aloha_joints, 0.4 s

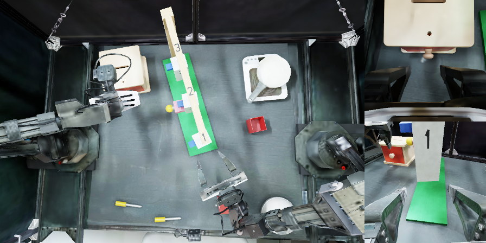R joints 35 27 19 101 -92 -42, -36 -47 140, 89 45 -12, 45 -89 1, 65. L joints 20 -14 41 28 61 -94, 168 251 116, 41 9 -91, 18 -98 -2, 46. Camera 3 2 851, 11 5 -99, 1 -100 -5
[0.349, -0.248, 0.714, 0.497, 1.065, -1.648, 0.71, 0.605, 0.473, 0.339, 1.756, -1.601, -0.739, 1.00]

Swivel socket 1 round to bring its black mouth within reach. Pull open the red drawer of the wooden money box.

[0.431, -0.145, 0.770, 0.558, 0.891, -1.672, 0.69, 0.510, 0.467, 0.358, 1.686, -1.534, -0.735, 1.00]
